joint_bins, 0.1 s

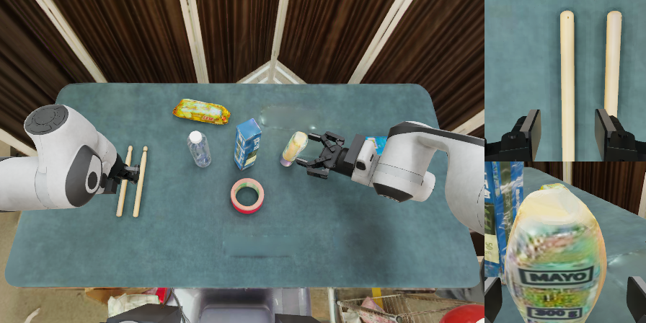R joints -41 33 25 -126 83 121 162, 572 -205 104, 41 86 -30, 90 -44 -2, 85. L joints -7 -1 14 -149 1 148 138, 432 303 123, 0 0 -100, -6 100 0, 38. Camera 220 -35 847, 37 2 -93, 7 -100 1

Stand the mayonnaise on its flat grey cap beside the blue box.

124 124 126 127 123 123 129 255 128 128 128 128 128 128 128 115
